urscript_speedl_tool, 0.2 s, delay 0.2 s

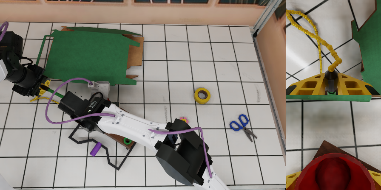R -100 794 338, 5 81 58, 100 -5 -3, 64. L -300 752 389, 24 95 18, 44 -27 86, 13. Camera 859, 4 90 44, 100 -5 0

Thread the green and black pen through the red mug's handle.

speedl(in_tool([0.041, 0.007, -0.093, 0.25, 0.10, -0.27]), a=5) # right
rq_move(77) # right
speedl(in_tool([0.000, 0.000, 0.000, 0.00, 0.00, 0.00]), a=5) # left
rq_move(255) # left
